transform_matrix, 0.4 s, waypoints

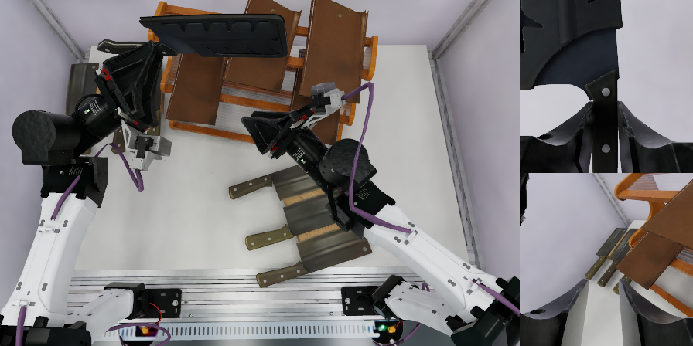R 342 15 343, 75 66 10, 59 -59 -55, 30. L 392 173 452, 49 -84 24, 14 -20 -97, 22. Camera 56 15 885, 31 -2 -95, -1 -100 1
right matrix: 0.308 0.587 0.749 0.342 -0.471 -0.590 0.656 0.015 0.827 -0.554 0.095 0.343; gripper: 0.030
left matrix: -0.858 0.142 0.494 0.392 -0.514 -0.195 -0.835 0.173 -0.022 -0.970 0.241 0.452; gripper: 0.022

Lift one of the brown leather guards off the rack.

right matrix: 0.235 0.393 0.889 0.352 -0.699 -0.567 0.435 0.045 0.675 -0.724 0.142 0.303
left matrix: -0.832 0.166 0.530 0.400 -0.555 -0.220 -0.802 0.183 -0.016 -0.961 0.275 0.466; gripper: 0.000
